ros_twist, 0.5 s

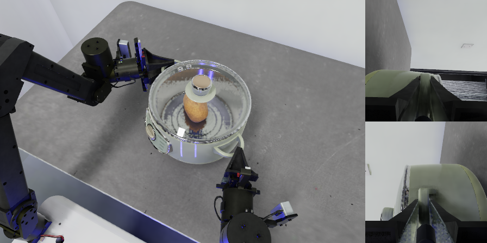R 315 -64 151, 96 27 -6, -6 -3 -100, 12. L 484 185 156, 61 -79 -3, 2 -2 100, 12. Camera 86 -41 606, 47 22 -85, 43 -90 0

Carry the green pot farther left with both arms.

right_twist: {linear: {x: -0.031, y: 0.161, z: 0.001}, angular: {x: 0.00, y: 0.00, z: 0.00}}
right_gripper: {position: 0.000}
left_twist: {linear: {x: -0.032, y: 0.161, z: 0.000}, angular: {x: 0.00, y: 0.00, z: 0.00}}
left_gripper: {position: 0.000}
